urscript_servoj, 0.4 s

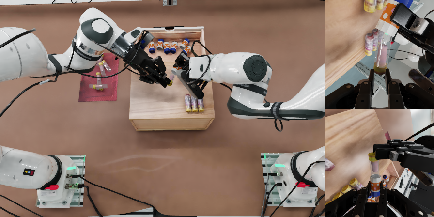R joints 33 -4 17 -142 -28 180 -62, 373 -20 289, 42 52 -75, 46 58 67, 28. L joints -11 6 -25 -125 -69 107 9, 299 32 313, -52 -74 -42, 16 -57 80, 20. Camera -50 27 1046, 32 2 -95, -1 -100 -3
servoj([0.5728, -0.0763, 0.3051, -2.4750, -0.4949, 3.1342, -1.0870]) # right
rq_move(175) # right
servoj([-0.1884, 0.0995, -0.4298, -2.1737, -1.1992, 1.8700, 0.1501]) # left
rq_move(196) # left

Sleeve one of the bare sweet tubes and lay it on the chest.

servoj([0.5741, -0.0781, 0.3089, -2.4780, -0.4961, 3.1404, -1.0821]) # right
rq_move(255) # right
servoj([-0.1809, 0.2036, -0.4247, -2.0809, -1.1448, 1.8217, 0.3476]) # left
rq_move(255) # left
